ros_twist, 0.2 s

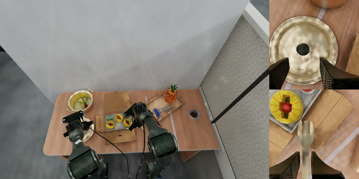R 245 -80 67, 3 -1 -100, 68 -74 2, 16. L 221 280 81, 32 18 -93, 45 -89 -2, 49. Camera -122 -37 1001, 56 -2 -83, -3 -100 0

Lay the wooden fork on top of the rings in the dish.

right_twist: {linear: {x: 0.024, y: 0.100, z: -0.002}, angular: {x: 0.01, y: 0.03, z: 0.71}}
right_gripper: {position: 0.001}
left_twist: {linear: {x: -0.009, y: 0.014, z: 0.001}, angular: {x: -0.01, y: -0.02, z: 0.19}}
left_gripper: {position: 0.050}
